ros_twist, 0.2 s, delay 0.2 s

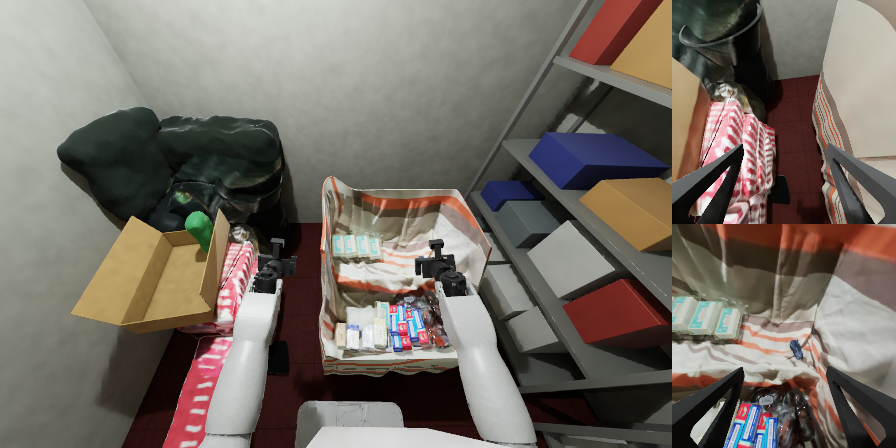R 602 -290 243, 80 -8 -60, 2 -99 16, 90. L 604 289 234, 79 6 -61, -3 -99 -13, 89. Base. Camera 162 63 956, 65 1 -76, 1 -100 0

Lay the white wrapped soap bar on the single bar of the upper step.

right_twist: {linear: {x: 0.000, y: 0.000, z: 0.000}, angular: {x: 0.00, y: 0.00, z: 0.00}}
right_gripper: {position: 0.089}
left_twist: {linear: {x: 0.000, y: 0.000, z: 0.000}, angular: {x: 0.00, y: 0.00, z: 0.00}}
left_gripper: {position: 0.089}
cmd_vel: {linear: {x: 0.052, y: 0.009}, angular: {z: 0.00}}
